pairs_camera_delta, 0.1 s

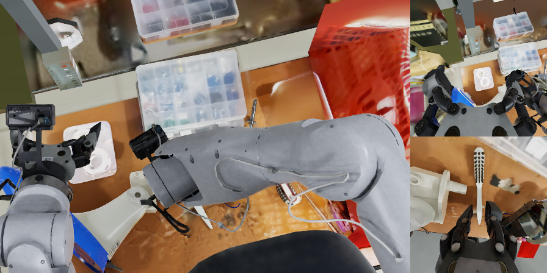R -38 102 1277, 1 17 98, 84 -54 9, 27. L -245 -19 1088, -3 -67 74, 100 -2 2, 121. Camera 1294, 0 -18 -98

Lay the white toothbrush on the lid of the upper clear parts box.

R: position x=+0 y=+2 z=+4 rotation rx=-0.3 ry=+0.0 rz=+0.5 grip=+1
